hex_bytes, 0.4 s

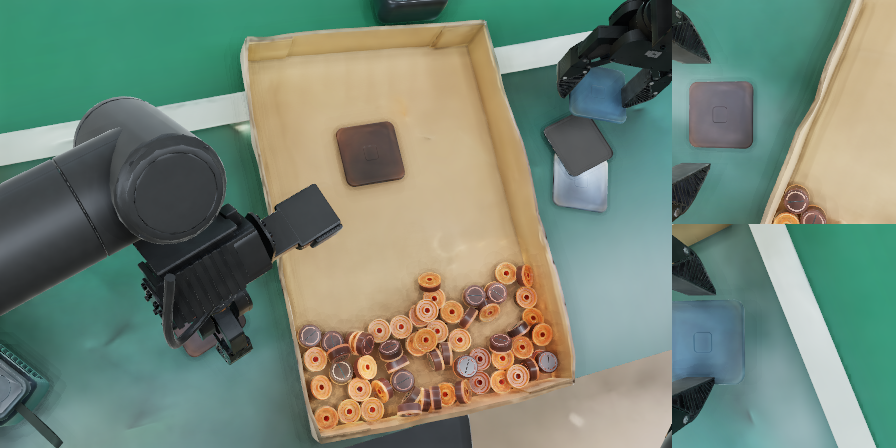R 479 799 370, 4 100 -9, 99 -5 -11, 74. L 9 810 97, 0 100 -1, 56 -1 -83, 88. Camera 859, 18 96 23, 98 -18 0

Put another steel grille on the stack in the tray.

6A05315BB81E84C6BB6CC800800800800800800303
